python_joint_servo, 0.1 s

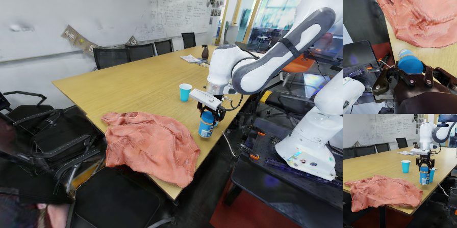R joints -26 -4 49 -149 4 145 122, 400 165 133, -2 0 -100, 97 -23 -2, 75. Camera 257 697 565, 45 -65 -61, -80 -60 4
arm.servo_j([-0.462, -0.068, 0.860, -2.599, 0.063, 2.539, 2.124])
arm.gripper.move(0.075)

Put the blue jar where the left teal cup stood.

arm.servo_j([-0.479, -0.063, 0.834, -2.514, 0.040, 2.477, 2.033])
arm.gripper.move(0.035)
